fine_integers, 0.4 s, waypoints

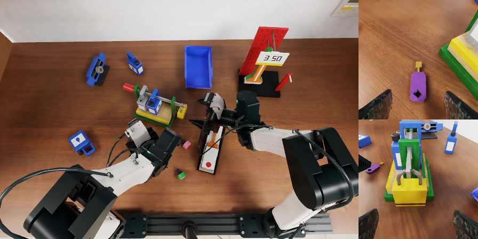R 366 -21 94, 37 86 -34, 92 -39 0, 78. L 295 191 50, 65 48 -59, 60 -80 0, 54. Camera 56 36 790, 37 1 -93, -1 -100 -1
36579,-2073,9366,-17994,-11885,-12646,7826,29466,19133,5007,-24378,-8095,-12468,5380

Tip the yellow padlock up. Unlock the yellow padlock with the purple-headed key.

36249,-1084,8423,-17680,-12234,-12409,7836,29460,19065,4937,-24352,-8239,-12450,5298
